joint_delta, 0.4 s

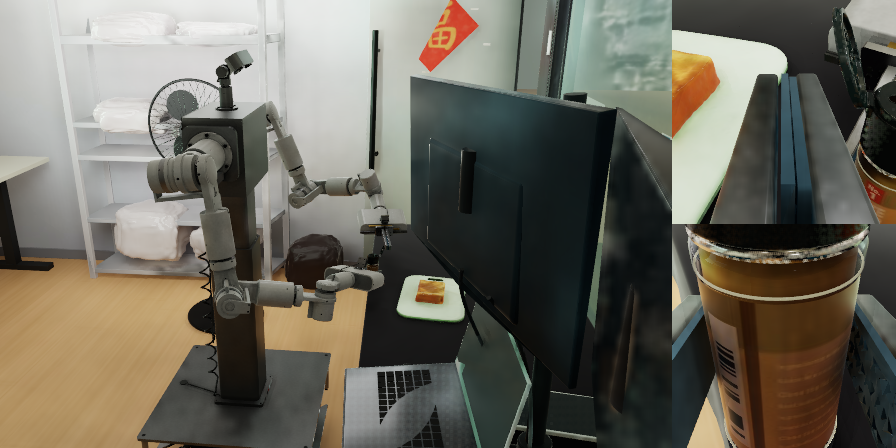R joints -83 85 71 -74 87 50 -92, 454 -6 46, 37 89 -26, 93 -38 1, 37. L joints -111 -90 117 -81 -75 58 67, 500 38 123, 18 -95 -26, -98 -19 1, 0. Camera 528 -1773 856, -10 93 -34, 99 11 0

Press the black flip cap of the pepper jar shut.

R500500500500500500500463 L505466532494546472469500
